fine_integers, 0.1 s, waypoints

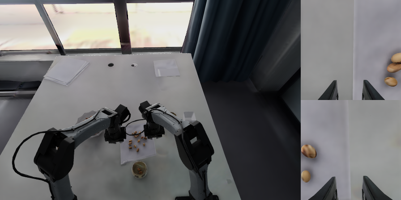R 316 -98 51, -1 -1 -100, 9 -100 1, 28. L 299 97 52, -1 0 -100, 10 -100 -1, 27. Camera -71 -62 857, 63 -2 -78, -4 -100 0
31649,-9796,5074,31244,1471,-207,2780,29857,9662,5184,-31331,-1545,159,2715

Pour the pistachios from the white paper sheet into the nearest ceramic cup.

31995,-9556,4003,31249,1441,-12,2726,30251,9144,4017,-31325,-1584,52,2709
